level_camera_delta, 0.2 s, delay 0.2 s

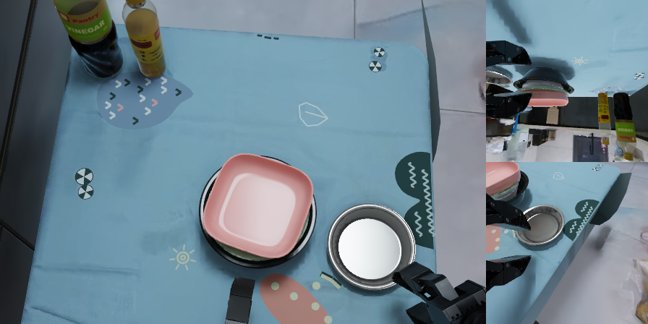R 212 856 148, -21 88 42, 40 47 -79, 15. L 0 864 146, 17 37 91, 6 -93 37, 14. Camera 924, 0 93 36, 100 0 0

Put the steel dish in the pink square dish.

R495528513500500500501 L500500500500500500501
